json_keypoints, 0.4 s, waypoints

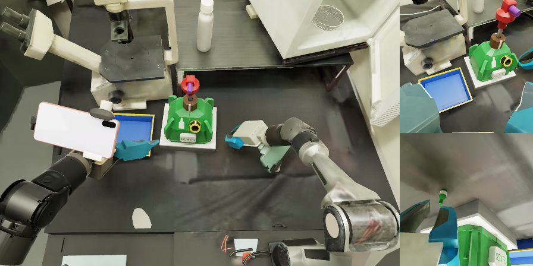R 377 -185 45, 37 35 -86, -71 70 -2, 16. L 322 119 260, 73 -37 -57, -46 -89 -2, 25. Camera -2 10 846, 45 -10 -89, -12 -99 5
{"right": {"points": [333.2, -226.7, 148.4, 390.0, -197.7, 45.2, 364.4, -172.3, 44.5]}, "left": {"points": [234.2, 164.0, 328.7, 311.8, 99.3, 260.0, 332.8, 139.6, 260.8]}}

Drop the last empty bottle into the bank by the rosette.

{"right": {"points": [334.3, -221.7, 135.7, 389.9, -193.1, 31.5, 362.7, -167.0, 31.0]}, "left": {"points": [233.9, 163.8, 328.1, 312.0, 99.6, 259.6, 332.5, 139.4, 260.4]}}
